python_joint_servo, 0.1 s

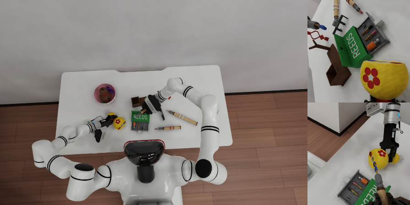R joints 75 88 -156 -49 -44 -61 76, 342 13 175, -17 55 -82, 83 52 18, 16. L joints -22 -74 160 65 0 27 24, 333 216 49, 41 -59 -70, -59 42 -70, 30. Camera 42 -31 1300, 30 -2 -95, -6 -100 0
right.servo_j([1.314, 1.536, -2.715, -0.863, -0.775, -1.068, 1.331])
right.gripper.move(0.016)
left.servo_j([-0.386, -1.286, 2.791, 1.137, 0.001, 0.474, 0.425])
left.gripper.move(0.030)

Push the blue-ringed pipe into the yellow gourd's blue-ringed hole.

right.servo_j([1.271, 1.453, -2.688, -0.951, -0.780, -0.974, 1.328])
right.gripper.move(0.000)
left.servo_j([-0.480, -1.168, 2.876, 1.289, -0.031, 0.412, 0.259])
left.gripper.move(0.000)
